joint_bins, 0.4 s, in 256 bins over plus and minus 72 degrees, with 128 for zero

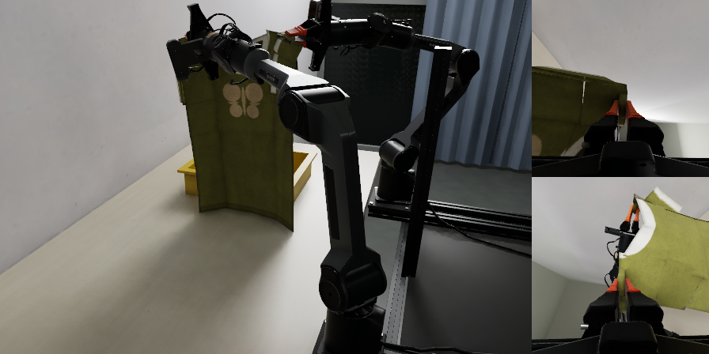R joints 24 56 -61 49 18 32, 235 -82 471, 69 72 -2, 15 -17 -97, 11. L joints -35 109 -111 -38 10 -69, 467 -58 456, 76 -65 -1, 17 18 97, 12. Camera -83 925 596, 32 -86 -40, -94 -35 1

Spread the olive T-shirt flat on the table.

146 138 125 91 121 164 0 142 117 143 101 144 155 0
